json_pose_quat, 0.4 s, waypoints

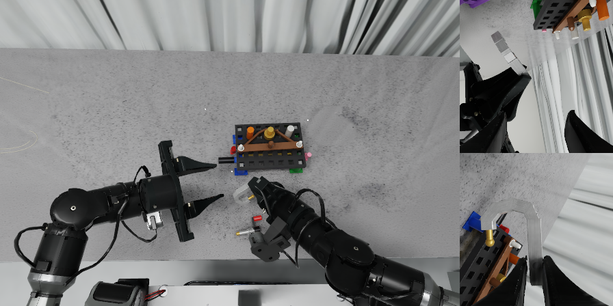R 218 1 175, 65 56 -51, 22 50 84, 11. L 209 86 222, 33 -84 -43, 94 28 17, 48. Camera 61 52 740, 37 0 -93, 2 -100 0
{"right": {"position": [0.218, 0.001, 0.175], "rotation": [0.260, 0.264, 0.827, 0.422], "gripper": 0.011}, "left": {"position": [0.209, 0.086, 0.222], "rotation": [0.466, 0.544, 0.649, -0.256], "gripper": 0.048}}

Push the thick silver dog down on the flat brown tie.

{"right": {"position": [0.216, 0.004, 0.184], "rotation": [0.269, 0.248, 0.825, 0.431], "gripper": 0.000}, "left": {"position": [0.205, 0.076, 0.203], "rotation": [0.404, 0.468, 0.700, -0.357], "gripper": 0.047}}
